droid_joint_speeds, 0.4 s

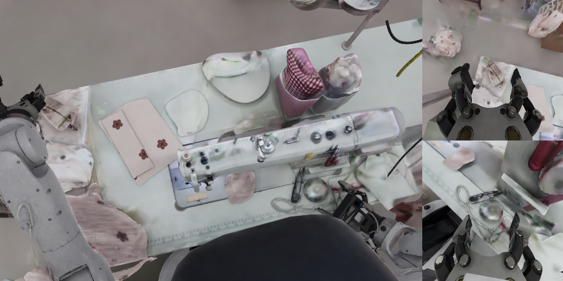R joints -83 9 6 -122 -42 23 -37, 183 -297 53, 68 48 -55, 64 -76 12, 86. L joints 60 -78 -100 -95 82 4 -68, 578 412 201, 74 20 -64, 26 -97 0, 84. Camera 211 25 1006, 20 -4 -98, -22 -98 0

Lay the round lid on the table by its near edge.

[0.03, -0.08, 0.02, 0.00, 0.04, 0.05, 0.09, 0.29, 0.00, 0.00, 0.00, 0.00, 0.00, 0.00, 0.00, 0.29]
